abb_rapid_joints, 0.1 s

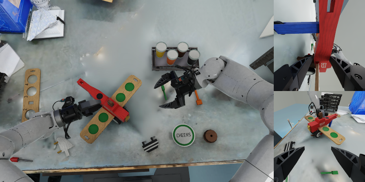R joints -157 51 116 -82 80 -26 55, 418 -111 134, -14 78 -61, 98 18 0, 82. L joints 13 -39 51 -72 -143 23 -74, 411 156 87, 32 -95 0, -1 0 100, 59. Camera 120 6 1026, 34 -2 -94, -5 -100 0
T_ROB_R: MoveAbsJ [-157.0,51.5,116.4,-81.6,80.0,-26.1,55.0], vmax, fine, tool0;
T_ROB_R: g_MoveTo 81.6;
T_ROB_L: MoveAbsJ [13.4,-38.6,51.3,-72.0,-143.1,22.9,-73.5], vmax, fine, tool0;
T_ROB_L: g_MoveTo 58.8;

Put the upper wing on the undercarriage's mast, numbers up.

T_ROB_R: g_MoveTo 82.3;
T_ROB_L: MoveAbsJ [15.1,-36.4,48.2,-71.5,-140.7,24.1,-73.4], vmax, fine, tool0;
T_ROB_L: g_MoveTo 60.0;
